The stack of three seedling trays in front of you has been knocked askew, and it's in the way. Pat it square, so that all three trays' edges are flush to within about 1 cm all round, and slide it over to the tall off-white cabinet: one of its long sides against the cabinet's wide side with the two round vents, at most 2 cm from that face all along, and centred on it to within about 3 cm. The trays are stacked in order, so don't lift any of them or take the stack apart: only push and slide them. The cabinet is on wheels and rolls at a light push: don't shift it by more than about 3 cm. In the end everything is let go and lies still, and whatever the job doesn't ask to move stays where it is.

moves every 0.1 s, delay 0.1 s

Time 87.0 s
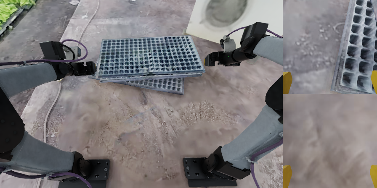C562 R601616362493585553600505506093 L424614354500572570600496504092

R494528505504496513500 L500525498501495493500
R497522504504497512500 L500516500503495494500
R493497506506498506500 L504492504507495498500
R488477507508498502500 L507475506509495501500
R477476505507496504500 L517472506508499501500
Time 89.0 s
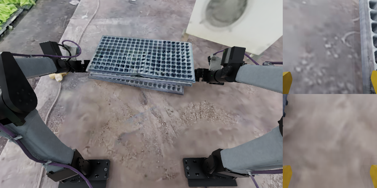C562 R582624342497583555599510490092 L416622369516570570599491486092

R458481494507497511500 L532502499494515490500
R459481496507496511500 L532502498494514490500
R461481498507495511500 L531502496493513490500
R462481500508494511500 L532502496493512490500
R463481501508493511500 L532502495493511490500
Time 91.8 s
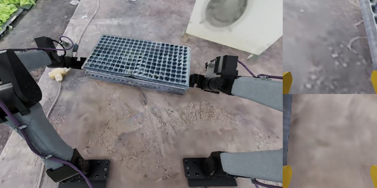C562 R577624334501583556597512480093 L411622373525570567596488476092

R505517495499498501500 L495484497507496500470
R502516496499497501500 L503484498507498500484
R502520495499497501500 L511490497508498499500
R502520495501497501500 L514488501512499499500
R501517496 L514486502513499499500
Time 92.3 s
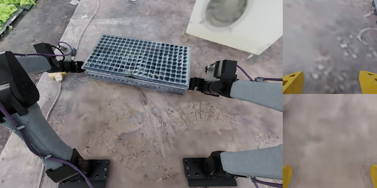C562 R578630331502584555597511480093 L410628370524569568597487479063

R499512499501498500500 L514480504512499499500
R494502506 L512471508511498501500
R488501506501499500500 L513472504508497502500
R478499507501496504500 L526475500504501499500
R470497508502493507500 L536477497502505497500
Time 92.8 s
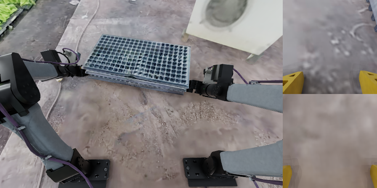C562 R576632331502583556598510481093 L415631369526565572596486477063

R476497507502493507500 L531478498502505497500
R476497507502492509500 L533479496501506495500
R473496507502491510500 L539480495501508494500
R479492504503491510500 L545480496501508494500
R484489501505490511500 L552480497501509494500
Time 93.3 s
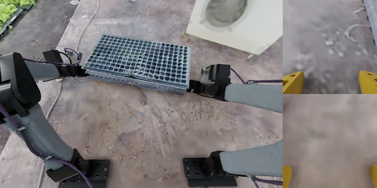C562 R576632331503583556598510481093 L416631369525564572597488477062

R496487498505491511500 L566480498500510493500
R506485494505492511500 L579480499500511493500
R499486496505491510500 L570481497499510493500
R485487499505489510500 L555481495499508493500
R485489499504487511500 L555482494499508492500
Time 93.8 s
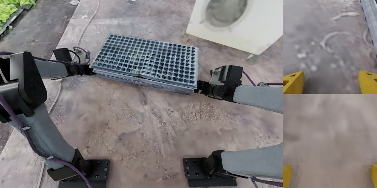C562 R586631329506582556597509476092 L427630372527564572596490473062

R493491497504488512500 L567483495499509492500
R497491496504490512500 L571483495499510492500
R501495496503491511500 L576488497498511492500
R500499497502490512500 L576494497497511492500
R498501498501489513500 L573497498496510492500
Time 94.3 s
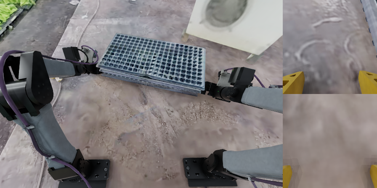C562 R595631326507582557596510473092 L438630374529564571595489471062

R501501498501489513500 L578496498497511492500
R502500498501489512500 L581496499497511492500
R497499498502489512500 L576496497497511491500
R498500497502490513500 L579497496496511492500
R499500498502490514500 L581498494495512492500
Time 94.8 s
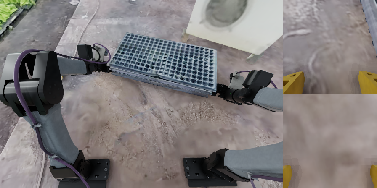C562 R608632324510582556594510469092 L452630377531564570594490467061

R491499500502489514500 L571498492495511492500
R486500501502489514500 L565498489495510492500
R486500500503489515500 L566500487494510492500
R494501499503490515500 L577500488493511492500
R492500500503491514500 L573500487493512493500
